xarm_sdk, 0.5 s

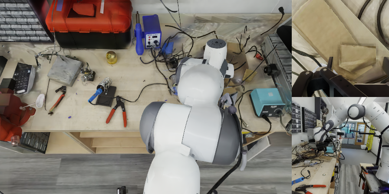R 621 -306 55, -11 -19 -98, 83 52 -19, 82. Camera 151 28 936, 45 0 -89, 0 -100 0
arm.set_servo_cartesian([621.0, -306.3, 55.3, -168.9, 5.9, 123.2])
arm.set_gripper_position(788)

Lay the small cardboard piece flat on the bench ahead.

arm.set_servo_cartesian([621.3, -307.7, 46.5, -168.6, 5.3, 126.1])
arm.set_gripper_position(783)
